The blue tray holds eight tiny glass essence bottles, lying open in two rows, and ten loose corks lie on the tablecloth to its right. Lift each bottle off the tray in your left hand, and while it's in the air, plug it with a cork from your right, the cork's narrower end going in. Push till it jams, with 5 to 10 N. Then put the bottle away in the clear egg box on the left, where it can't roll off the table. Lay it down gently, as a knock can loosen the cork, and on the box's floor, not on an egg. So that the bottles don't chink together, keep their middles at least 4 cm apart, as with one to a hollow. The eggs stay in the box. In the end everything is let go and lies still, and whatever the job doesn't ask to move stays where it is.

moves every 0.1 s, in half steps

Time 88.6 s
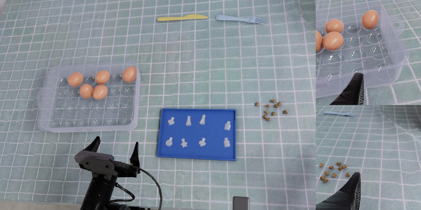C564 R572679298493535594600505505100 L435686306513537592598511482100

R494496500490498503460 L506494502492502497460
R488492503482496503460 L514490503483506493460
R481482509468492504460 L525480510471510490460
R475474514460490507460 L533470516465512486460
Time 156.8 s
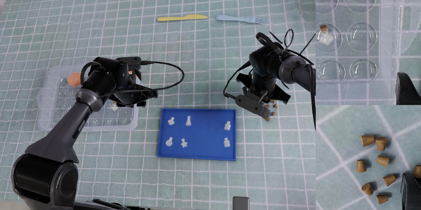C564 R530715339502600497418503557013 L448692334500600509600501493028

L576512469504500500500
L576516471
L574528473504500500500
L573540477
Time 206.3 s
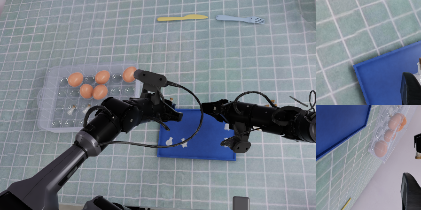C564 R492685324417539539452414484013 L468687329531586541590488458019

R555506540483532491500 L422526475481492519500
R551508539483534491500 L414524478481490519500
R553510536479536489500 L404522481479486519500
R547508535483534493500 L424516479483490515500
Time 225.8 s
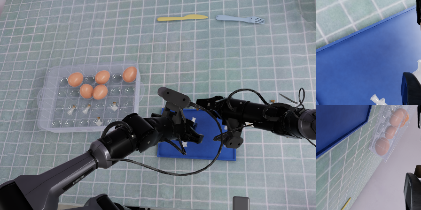C564 R488687329416536540454413482007 L483692316540585534583482447018

R492498495498498506500
R494498494498496504500
R496498494
R496500496
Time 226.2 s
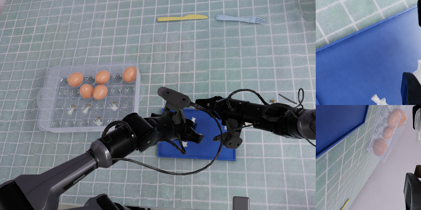C564 R487686328415535540455412482007 L483692317540585533583482447018

hold
hold
hold
hold
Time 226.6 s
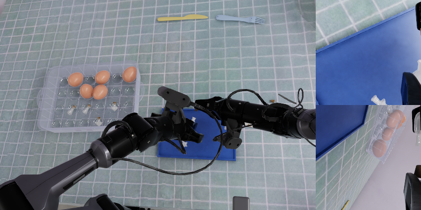C564 R487687328415535539456412482007 L483692317540585534583482447018

hold
hold
hold
hold
L502498504500500498504
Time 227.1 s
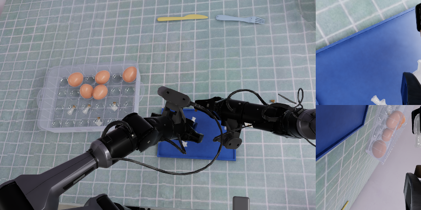C564 R487687328415535539456412482007 L483692317540585534583482447018

L505494510
L505492512
L505492512
L500498506
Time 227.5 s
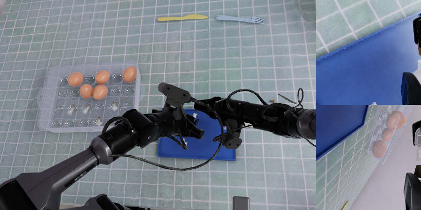C564 R487687328415535539456412482007 L484690319541584535583481447018

hold
L498504496
L498502496
L498502496
L498502496
L498504496
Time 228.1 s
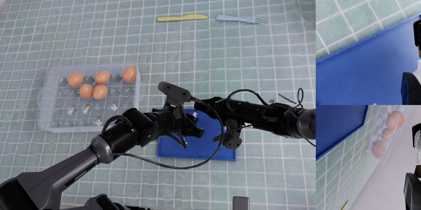C564 R487687328415535539456412482007 L484690319541584534583481447018

L498502496
hold
hold
hold
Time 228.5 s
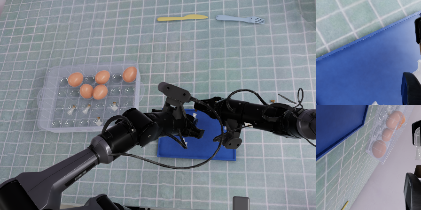C564 R487687328415535539456412482007 L484691319541585534583481447018

hold
L500500502
L500498502
L502498504
L502496506
L502498506
L502500504
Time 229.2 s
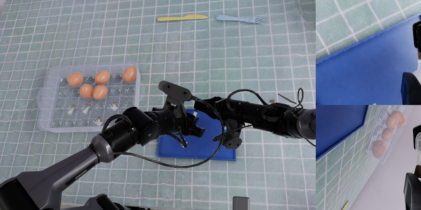C564 R487687328415535539456412482007 L485690320541585534583481447018

L502500504
L502498506
L503498508
L503496510
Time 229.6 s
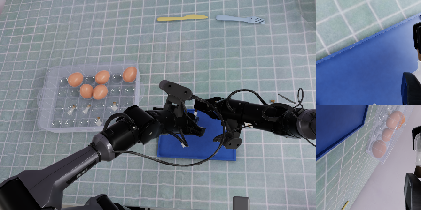C564 R487687328415535539456412482007 L485690320540585533583481447018

L505494514
L505492516
L505494514
L505494512
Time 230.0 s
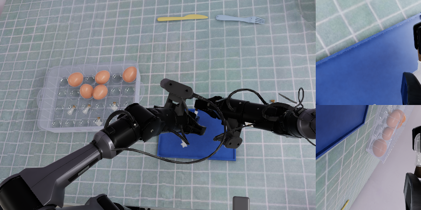C564 R487687328415535539456412482007 L485690320540586532583481447018

L505494512
L505492510
L503492512
L503492510
L505494508
R498500496 L505494508
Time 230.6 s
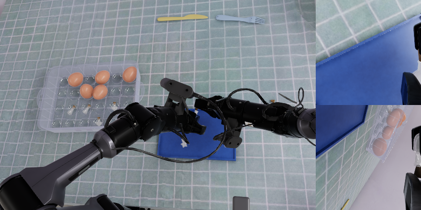C564 R487686329415535540456412482007 L485690321540586532583481447018

R498500496 L504494506
L504494506
L504494504
L502496504
L502496504
L502496504
L502496504
L502496504
L502496504
L502496504
L502496502
L502498502
hold
L502498502
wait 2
R502500500 L493506488
R504498504 L486512477
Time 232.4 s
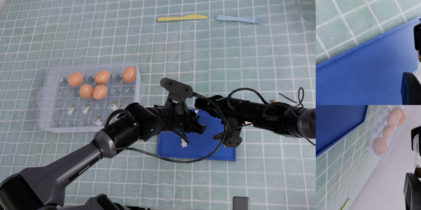C564 R487686329415535540456412483007 L485690321541585533583481447018

R502498504 L486512477
R505496508 L482514469
R507494514 L480518465496502506500
R509494513 L480518465496502506500
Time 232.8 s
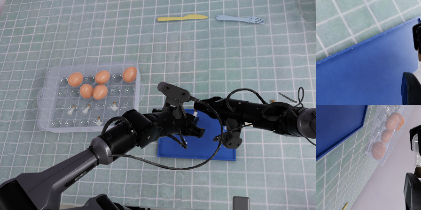C564 R486686327414535537456412482007 L485690319543583536583480448018

R511494517 L480520465495502508500
R512494521500506502500 L478522465493502509500
R511498519500508502500 L478524467493504511500
R509500517500508502500 L480524469491504511500
